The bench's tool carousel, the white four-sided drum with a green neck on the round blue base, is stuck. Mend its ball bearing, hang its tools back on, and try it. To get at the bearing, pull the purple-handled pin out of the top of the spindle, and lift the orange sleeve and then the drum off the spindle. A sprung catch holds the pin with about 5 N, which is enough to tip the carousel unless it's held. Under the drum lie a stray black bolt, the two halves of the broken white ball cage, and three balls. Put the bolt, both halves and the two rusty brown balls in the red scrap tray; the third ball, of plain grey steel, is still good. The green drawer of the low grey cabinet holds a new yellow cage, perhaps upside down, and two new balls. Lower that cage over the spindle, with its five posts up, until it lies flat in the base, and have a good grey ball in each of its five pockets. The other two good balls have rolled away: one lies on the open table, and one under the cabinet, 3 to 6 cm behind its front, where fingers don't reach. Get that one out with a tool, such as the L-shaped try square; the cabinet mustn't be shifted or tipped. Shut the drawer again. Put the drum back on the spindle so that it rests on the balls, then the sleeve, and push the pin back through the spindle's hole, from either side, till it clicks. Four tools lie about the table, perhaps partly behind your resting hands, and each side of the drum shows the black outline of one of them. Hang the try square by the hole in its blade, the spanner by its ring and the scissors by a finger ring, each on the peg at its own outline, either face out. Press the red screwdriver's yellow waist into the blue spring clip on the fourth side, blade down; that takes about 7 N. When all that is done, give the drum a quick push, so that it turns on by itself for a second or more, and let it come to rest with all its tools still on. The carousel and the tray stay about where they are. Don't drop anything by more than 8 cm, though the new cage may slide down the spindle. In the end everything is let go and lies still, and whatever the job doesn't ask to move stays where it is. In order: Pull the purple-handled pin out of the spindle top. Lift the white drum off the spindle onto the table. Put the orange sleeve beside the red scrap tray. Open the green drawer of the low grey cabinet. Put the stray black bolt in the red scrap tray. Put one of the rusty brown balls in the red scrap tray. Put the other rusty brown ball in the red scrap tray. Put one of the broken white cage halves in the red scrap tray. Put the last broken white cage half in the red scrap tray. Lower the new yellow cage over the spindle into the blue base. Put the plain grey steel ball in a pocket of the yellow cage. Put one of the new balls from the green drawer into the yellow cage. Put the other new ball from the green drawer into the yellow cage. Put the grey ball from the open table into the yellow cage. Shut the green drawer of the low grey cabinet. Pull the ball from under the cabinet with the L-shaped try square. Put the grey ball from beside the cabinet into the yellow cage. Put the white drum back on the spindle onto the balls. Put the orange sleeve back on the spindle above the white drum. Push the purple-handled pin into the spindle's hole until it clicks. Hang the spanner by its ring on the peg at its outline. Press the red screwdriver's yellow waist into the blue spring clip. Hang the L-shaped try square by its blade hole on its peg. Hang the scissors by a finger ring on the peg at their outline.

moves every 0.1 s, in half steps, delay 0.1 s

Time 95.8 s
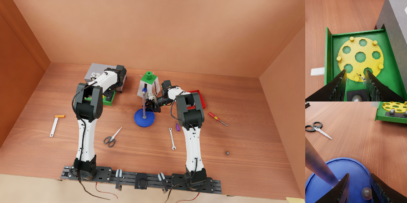C557 R486721382413548487486501599028 L419713406433572519529502596026

L502516500
L504534499
L503548497
L501554494
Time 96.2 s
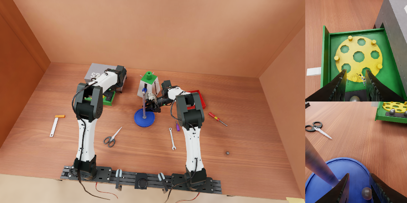C557 R486721382413548487486501599028 L419714407433572520529500596026

L501550494
L500542492
L501528494
L501520496
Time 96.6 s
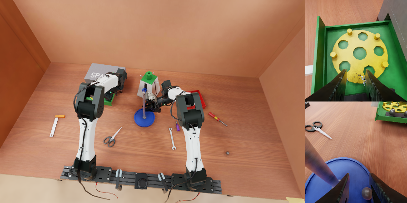C557 R486721382413548487486501599028 L419720407433572520529501596025

L501516496
L501514496
L501514496
L501514496
L501512496
L502508498
